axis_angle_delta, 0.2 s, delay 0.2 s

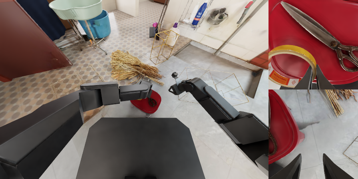R 502 -252 263, 35 21 -91, 49 -87 -1, 37. L 472 -41 197, 2 0 -100, -40 -92 -1, 7. Base. Camera 218 26 754, 50 1 -87, 0 -100 -1

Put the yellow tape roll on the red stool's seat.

right position: 0.0 0.0 0.0; rotation: 0.06 1.00 -0.02 0.1; gripper: 3.8
left position: 0.3 -0.1 -1.3; rotation: -0.38 0.20 0.90 1.2; gripper: 0.0
base: 0.0 0.0 0.0
